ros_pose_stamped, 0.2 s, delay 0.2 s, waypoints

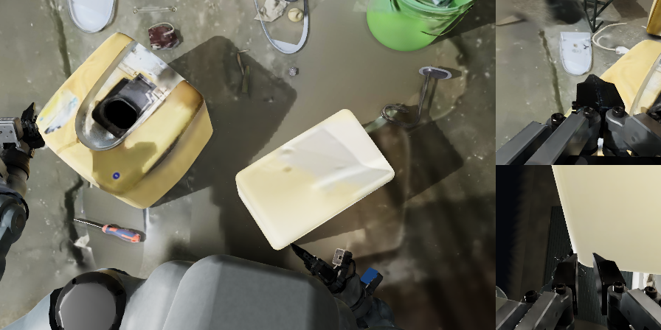R 175 -83 268, 41 85 33, 14 30 -94, 14. L 337 568 433, 88 24 -42, 26 -97 0, 0. Camera 104 17 1443, 20 5 -98, 23 -97 0
right_pose: {position: {x: 0.1745, y: -0.0835, z: 0.2678}, orientation: {x: -0.564, y: 0.128, z: -0.182, w: 0.795}}
right_gripper: {position: 0.0145}
left_pose: {position: {x: 0.3368, y: 0.5684, z: 0.4334}, orientation: {x: -0.834, y: -0.112, z: -0.535, w: 0.070}}
left_gripper: {position: 0.0000}

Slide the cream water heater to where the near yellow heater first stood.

right_pose: {position: {x: 0.1835, y: -0.0679, z: 0.2741}, orientation: {x: -0.551, y: 0.118, z: -0.179, w: 0.807}}
right_gripper: {position: 0.0156}
left_pose: {position: {x: 0.3366, y: 0.5683, z: 0.4333}, orientation: {x: -0.836, y: -0.116, z: -0.532, w: 0.070}}
